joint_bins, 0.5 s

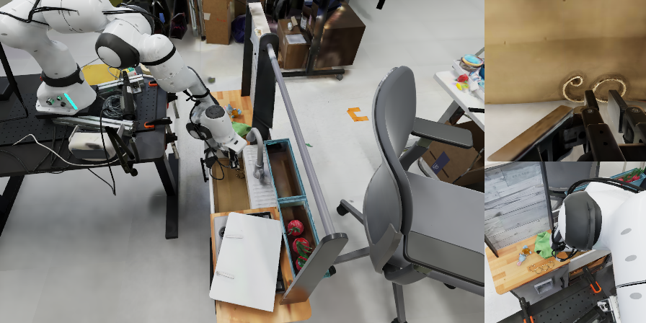R joints -21 78 4 -85 1 176 -24, 629 -190 108, 23 -1 -97, -3 100 -2, 18. Camera 585 -971 1160, 5 61 -79, 100 -8 0

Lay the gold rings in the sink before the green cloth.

128 142 129 145 128 124 128 50
